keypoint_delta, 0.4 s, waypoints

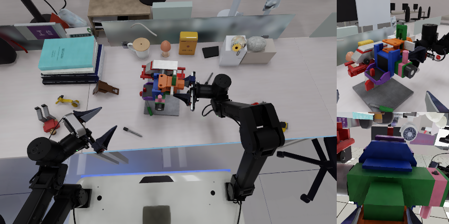R 32 623 364, -100 1 6, -6 4 -100, 46. L -199 543 204, 74 0 67, 67 1 -74, 86. Camera 793, 1 92 39, 100 -1 0

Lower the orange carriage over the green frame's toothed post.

R500503500501505510499502489 L500500500503500497497500504
